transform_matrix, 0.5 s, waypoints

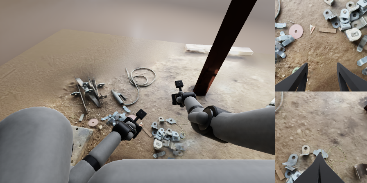R 656 -205 311, 66 -1 -75, 9 -99 8, 0. L 464 64 278, 48 -28 -83, -67 -73 -15, 45. Base. Camera 65 59 986, 70 -1 -72, 0 -100 1
right matrix: 0.748 0.089 0.658 0.656 0.122 -0.992 -0.006 -0.205 0.653 0.085 -0.753 0.311; gripper: 0.000
left matrix: 0.566 -0.667 0.484 0.464 -0.625 -0.730 -0.275 0.064 0.537 -0.147 -0.831 0.278; gripper: 0.045
base: 0.000 0.000 0.000

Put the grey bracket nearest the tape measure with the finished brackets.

right matrix: 0.783 0.108 0.613 0.668 0.113 -0.993 0.030 -0.184 0.612 0.046 -0.790 0.213
left matrix: 0.430 -0.849 0.308 0.423 -0.771 -0.523 -0.363 -0.008 0.469 -0.081 -0.879 0.163; gripper: 0.046
